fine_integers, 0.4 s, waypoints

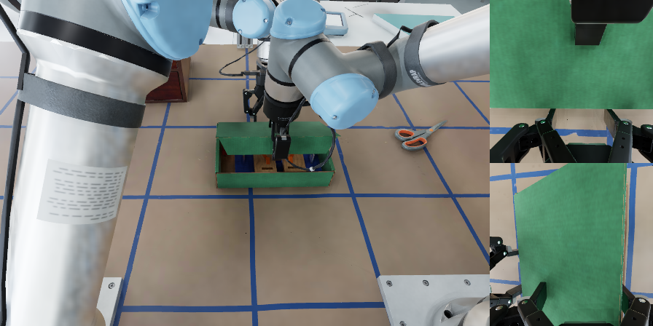R 400 -58 90, 16 0 -99, -99 -2 -16, 88. L 518 -56 35, -35 0 -94, -2 100 1, 69. Camera -78 32 577, 65 -3 -76, -2 -100 2
40045,-5785,8987,-21560,21152,-1716,8760,51807,-5626,3507,238,-27874,-39,6947

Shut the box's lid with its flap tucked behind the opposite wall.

38757,-5851,6787,-21665,21256,-1510,8760,51800,-5629,3488,238,-27863,-33,6989
